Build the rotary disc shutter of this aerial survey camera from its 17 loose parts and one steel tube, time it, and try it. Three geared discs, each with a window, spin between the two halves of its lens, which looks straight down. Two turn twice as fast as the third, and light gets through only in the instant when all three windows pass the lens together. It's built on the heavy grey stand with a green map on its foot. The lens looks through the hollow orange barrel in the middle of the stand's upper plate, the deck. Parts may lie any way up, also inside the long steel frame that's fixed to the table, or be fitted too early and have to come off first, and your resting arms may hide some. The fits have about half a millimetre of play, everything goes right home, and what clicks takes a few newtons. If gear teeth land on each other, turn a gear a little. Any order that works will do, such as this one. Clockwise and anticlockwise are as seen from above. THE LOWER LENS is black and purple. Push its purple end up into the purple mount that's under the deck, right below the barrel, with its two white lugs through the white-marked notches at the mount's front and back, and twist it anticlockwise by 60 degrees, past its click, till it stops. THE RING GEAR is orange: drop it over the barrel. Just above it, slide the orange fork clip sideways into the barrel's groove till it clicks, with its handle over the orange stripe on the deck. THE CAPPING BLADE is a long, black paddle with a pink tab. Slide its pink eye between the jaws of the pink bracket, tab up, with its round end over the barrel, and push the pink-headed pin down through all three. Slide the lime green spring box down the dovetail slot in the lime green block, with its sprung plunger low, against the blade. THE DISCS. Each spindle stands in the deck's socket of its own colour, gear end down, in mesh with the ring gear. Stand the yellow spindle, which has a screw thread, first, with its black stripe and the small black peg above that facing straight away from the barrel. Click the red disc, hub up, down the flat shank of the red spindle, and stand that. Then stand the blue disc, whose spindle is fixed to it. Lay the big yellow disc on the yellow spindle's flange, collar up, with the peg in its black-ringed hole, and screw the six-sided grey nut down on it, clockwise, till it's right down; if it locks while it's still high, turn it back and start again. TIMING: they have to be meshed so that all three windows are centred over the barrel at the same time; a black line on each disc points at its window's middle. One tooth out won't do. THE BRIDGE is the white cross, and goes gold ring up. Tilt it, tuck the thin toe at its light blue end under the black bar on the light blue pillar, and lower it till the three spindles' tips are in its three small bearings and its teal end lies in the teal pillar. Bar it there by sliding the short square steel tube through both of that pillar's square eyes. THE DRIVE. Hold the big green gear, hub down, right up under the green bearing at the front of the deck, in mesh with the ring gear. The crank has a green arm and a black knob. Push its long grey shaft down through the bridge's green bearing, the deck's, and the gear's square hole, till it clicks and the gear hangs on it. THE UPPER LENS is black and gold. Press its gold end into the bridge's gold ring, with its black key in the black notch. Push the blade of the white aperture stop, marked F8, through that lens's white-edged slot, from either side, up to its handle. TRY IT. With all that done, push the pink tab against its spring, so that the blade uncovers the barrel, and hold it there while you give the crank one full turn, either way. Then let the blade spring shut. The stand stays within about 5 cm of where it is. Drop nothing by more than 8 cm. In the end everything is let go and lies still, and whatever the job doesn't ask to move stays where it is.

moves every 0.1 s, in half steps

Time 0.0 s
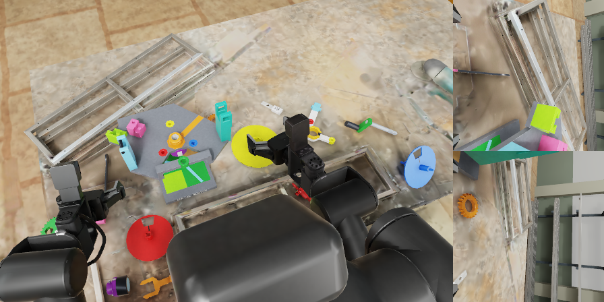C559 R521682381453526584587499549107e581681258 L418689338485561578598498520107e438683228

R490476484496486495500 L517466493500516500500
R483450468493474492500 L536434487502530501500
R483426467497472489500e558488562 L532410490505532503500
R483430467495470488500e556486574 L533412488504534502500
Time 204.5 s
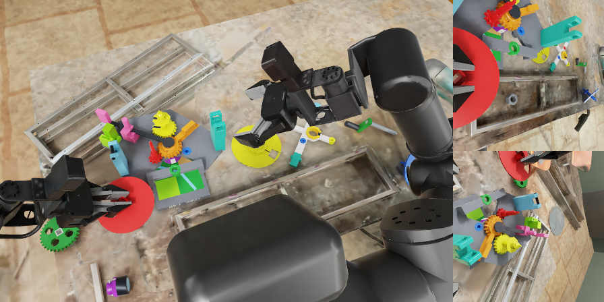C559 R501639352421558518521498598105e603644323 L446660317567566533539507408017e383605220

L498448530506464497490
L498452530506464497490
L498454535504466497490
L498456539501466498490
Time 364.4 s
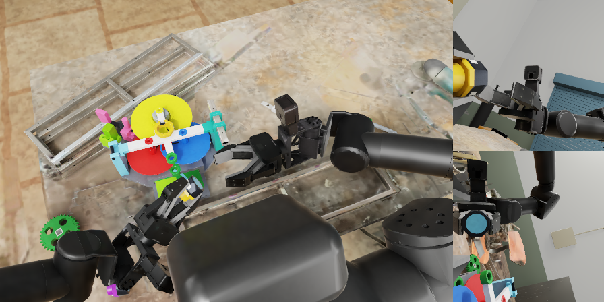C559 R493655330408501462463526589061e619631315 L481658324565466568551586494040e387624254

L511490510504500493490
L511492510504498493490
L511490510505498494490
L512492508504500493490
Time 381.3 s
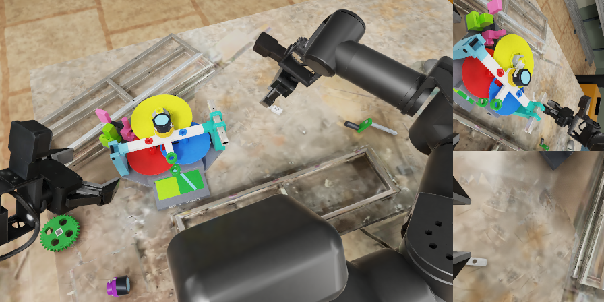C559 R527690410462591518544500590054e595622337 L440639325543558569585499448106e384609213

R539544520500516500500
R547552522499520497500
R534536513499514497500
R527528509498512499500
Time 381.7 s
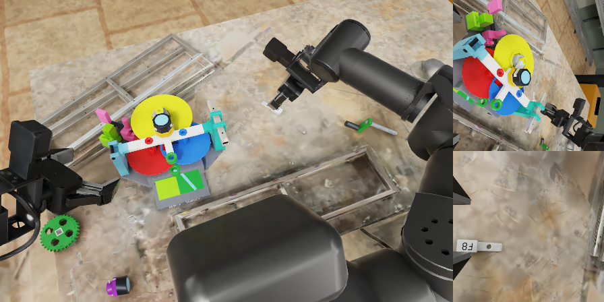C559 R535698414466591522554499584054e595625336 L440639325543558569585499448106e384609213

R527526509500512500500
R528526508498512499500
R522520505498508499500
R518516505500506500500e500516496
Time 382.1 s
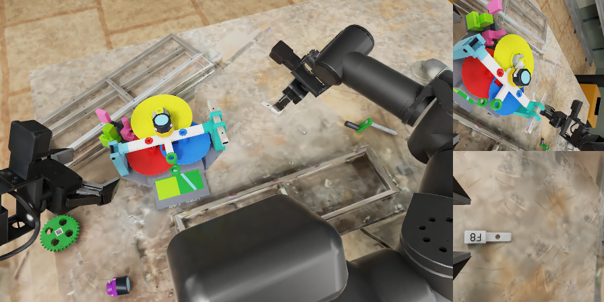C559 R539702415468591525559499580054e596627335 L440639325543558569585499448106e384609213

R513514505500506500500e500516496
R512514502498506499500
R510512503
R511512501500504500500
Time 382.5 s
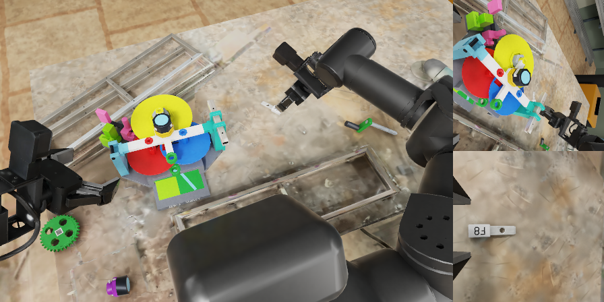C559 R542705416469592526562499578054e596629335 L440639325543558569585499448106e384609213

R512512502500506500500
R508508502
R504502502
hold
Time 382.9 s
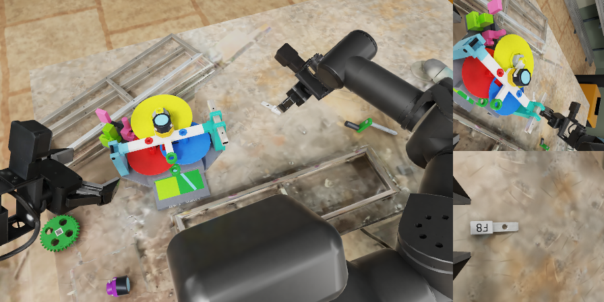C559 R543706416469592526564499577054e596630335 L440639325543558569585499448106e384609213

hold
hold
R495518506497496496486
R488532510497494494486
R486524506497496496491
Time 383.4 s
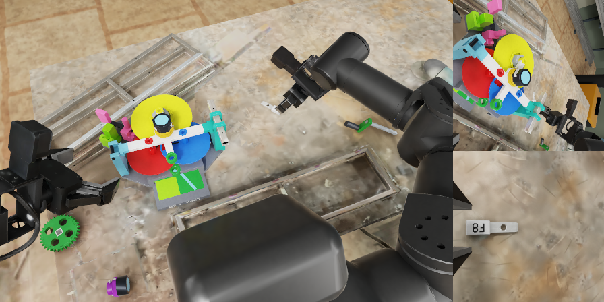C559 R541710417471593524562499579042e592631336 L440639325543558569585499448106e384609213

R490518506
R495518509
R494518503
R495518502
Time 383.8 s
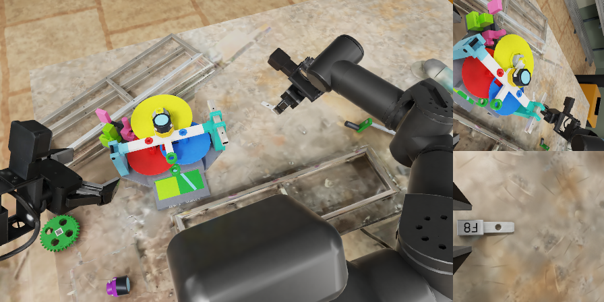C559 R540712419471593524562499579041e589632337 L440639325543558569585499448106e384609213

R496518503
R495516502
R496516500
R497510501
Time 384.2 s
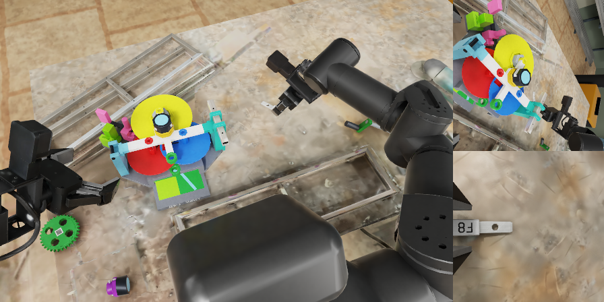C559 R539715419471593524562499579041e587633337 L440639325543558569585499448106e384609213

R498510499
R497510501
R497508501500498500460
R500504500500498500460
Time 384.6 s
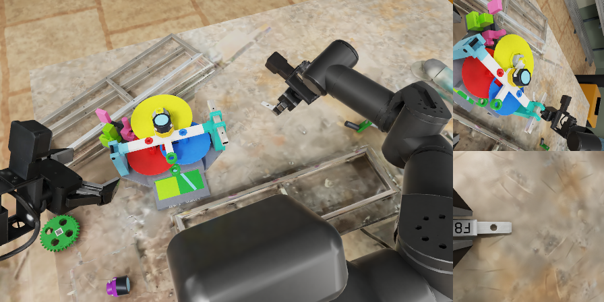C559 R539717420471593524561499579024e586634337 L440639325543558569585499448106e384609213

R501502498500498500472
R501502498500500500481
R501502498500500500482
R501502498501500498482
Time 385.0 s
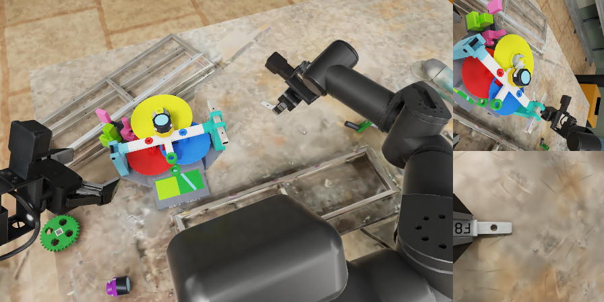C559 R539717420471592524561499579019e586634337 L440639325543558569585499448106e384609213

hold
hold
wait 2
R501476498
R501452498
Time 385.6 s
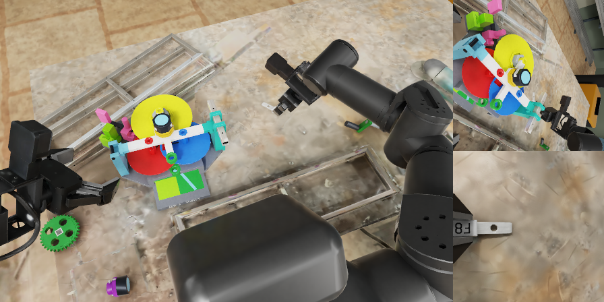C559 R539715418472593523561499579019e588632337 L440639325543558569585499448106e384609213

R492430498501484507490
R485424490499470515490
R487418482500468513490
R482410477500468513490
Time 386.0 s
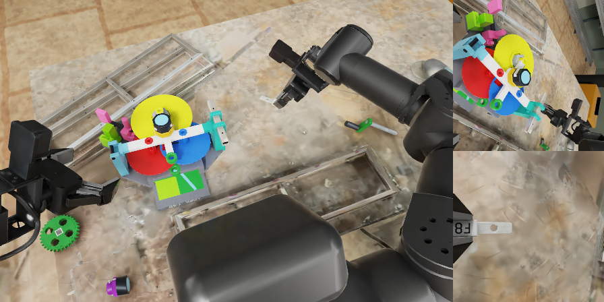C559 R536700414460590514544506589019e595626336 L440639325543558569585499448106e384609213

R470400471499466515490
R467396467500466513490
R461396466502466514490
R458398464502468514490
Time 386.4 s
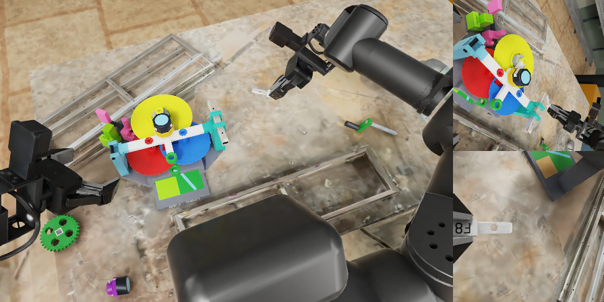C559 R529680406448586500520512597019e600619335 L440639325543558569585499448106e384609213

R453402460501470512490
R447406459501472512490e499486502
R440412455505476507490e495488504
R435418453507480504490
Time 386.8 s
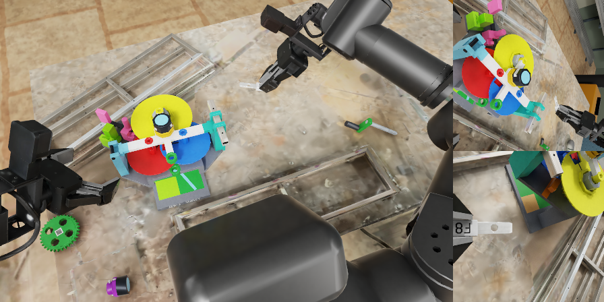C559 R519663396445583491502512599019e600615335 L440639325543558569585499448106e384609213

R427424446508478502490
R423428444511478501490
R430448448509482500490
R438462454508484502490
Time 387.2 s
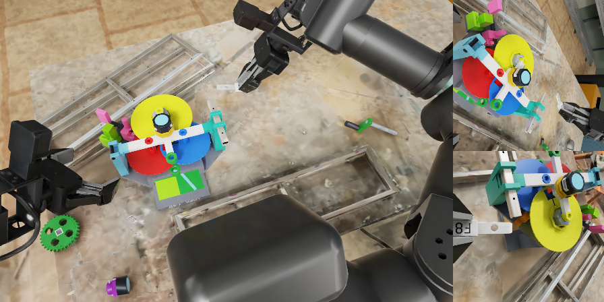C559 R505652385446583488489507599019e596612338 L440639325543558569585499448106e384609213

R443470457506486501490
R464480474504492500490
R462490473504490500490
R451498463506488501490
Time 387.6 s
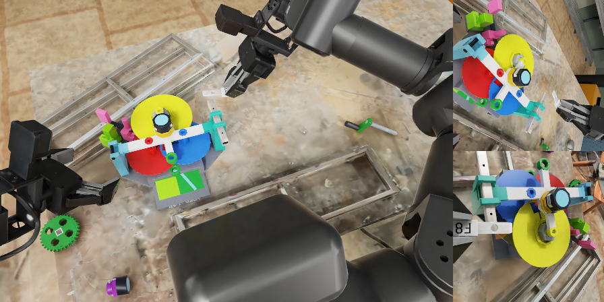C559 R497650379447584487482504598019e592611339 L440639325543558569585499448106e384609213

R443500454506486501490e469514511
R464498470504492500490e478514509
R472506476502494501490
R474510480503494499490
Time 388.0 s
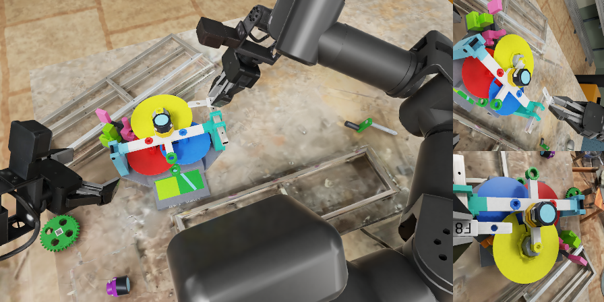C559 R489651373448584486476502597019e588613341 L440639325543558569585499448106e384609213

R475514478503492499490
R480510483504494502490
R484508487
R484506487502496501490
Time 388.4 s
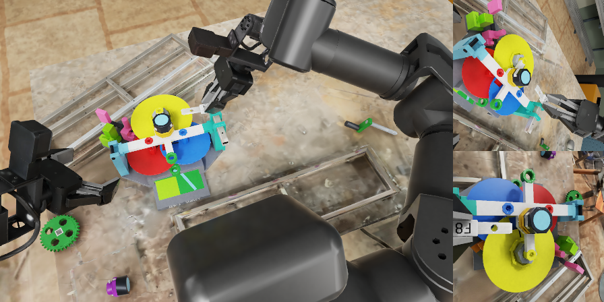C559 R486652370448584486473499596020e586615342 L440639325543558569585499448106e384609213

R487508486
R489510487501496498490
R487512486
R488514485
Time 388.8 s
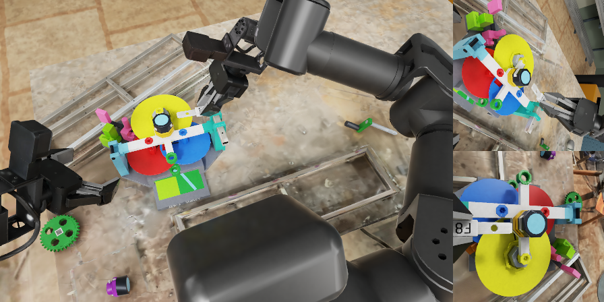C559 R484654368449585486472499596020e585615342 L440639325543558569585499448106e384609213

R494510490
R496500498
R498498499
R497496501
R497496501
R497496501
R497498501
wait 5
R496498498501498498490
R495498497502496496490
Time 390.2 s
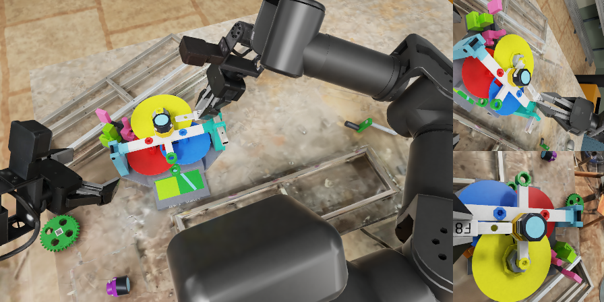C559 R483654367450585485470499596020e583615342 L440639325543558569585499448106e384609213

R495498497
R495500497502498496490
R493500496
R491500495
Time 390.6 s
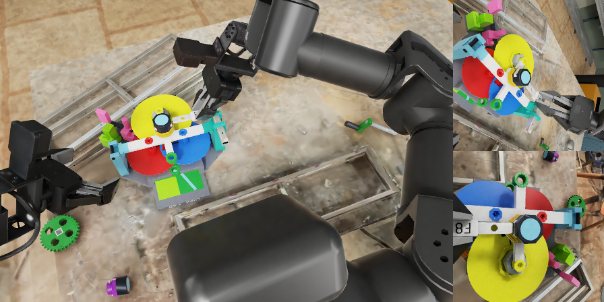C559 R481654366451586485469499595020e581614343 L440639325543558569585499448106e384609213

R492502498
R492502498
R490500497
R489500494
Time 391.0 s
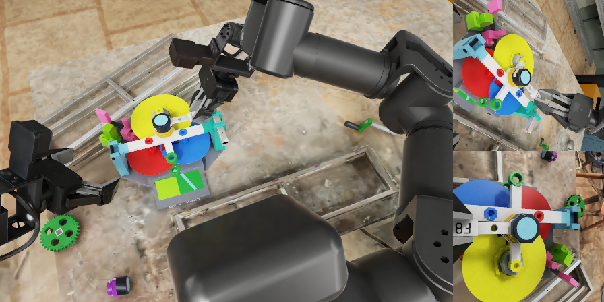C559 R479654366452586485469499595020e580614343 L440639325543558569585499448106e384609213

R495500497
hold
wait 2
R495500497
R488500496
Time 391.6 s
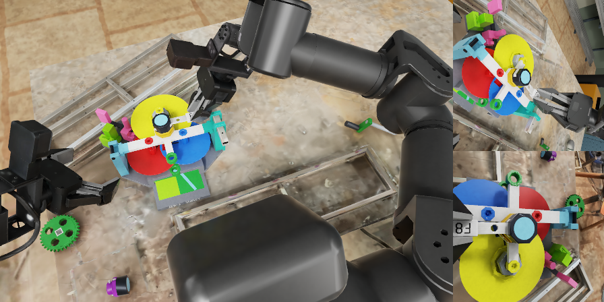C559 R478654365452586485469499595020e579614344 L440639325543558569585499448106e384609213

R487500495
R487500495
R484500496
R480498494
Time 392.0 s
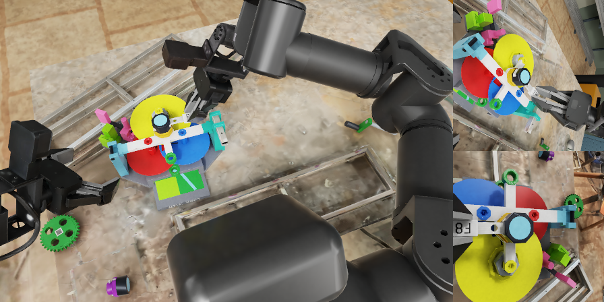C559 R476654365452587485470500595020e576614344 L440639325543558569585499448106e384609213

R480498494
R479498493
R482498495
R488498498
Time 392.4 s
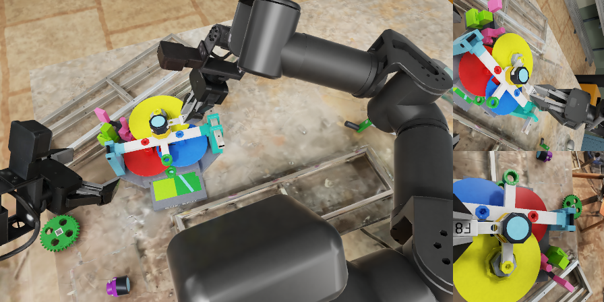C559 R475654364452587484470500595019e575614344 L440639325543558569585499448106e384609213

R491498500
R491498500
R491498500
R491498500
R491498500
R491498500
R491498500
R491498500
R491498500
R493498501
R493498501
R496498498503504504490
R502498496502508505490
R502496496
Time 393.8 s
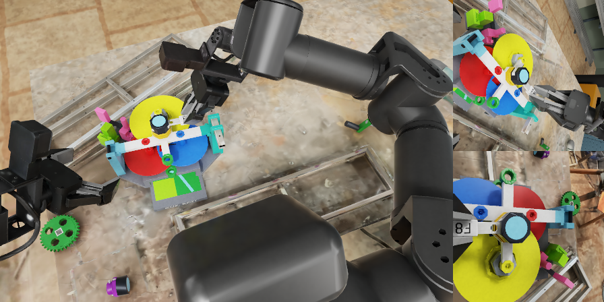C559 R475655364451586487473499596019e575616344 L440639325543558569585499448106e384609213

R496494495
R494494499
R495494502
R493498501
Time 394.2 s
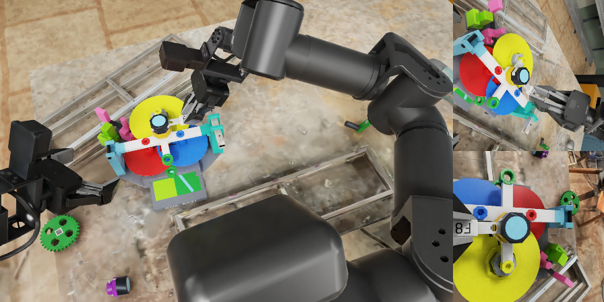C559 R475654364450586487474500596019e575616344 L440639325543558569585499448106e384609213

R492500503
R492500498
R494500495
R492496494
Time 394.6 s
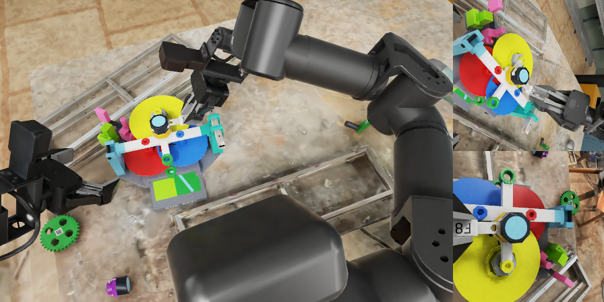C559 R475655363450586487474500597019e575616344 L440639325543558569585499448106e384609213

R491494495
R488496496
R484498496
R486498497e493490501
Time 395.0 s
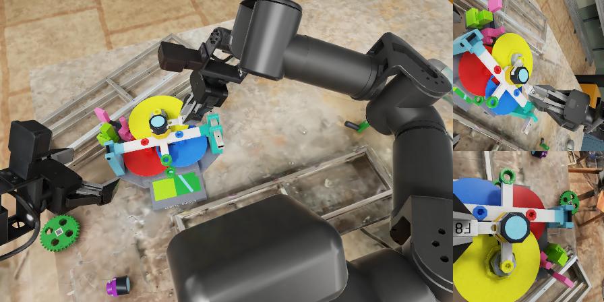C559 R474654363451586487474500597019e575616344 L440639325543558569585499448106e384609213

R488496498e495490502
R491496500
R493498501
R493498501
R491498500
R491498500
R493498501
R493498501
R491498500
R491498500
R493498501
R493498501
R498498499501500503490
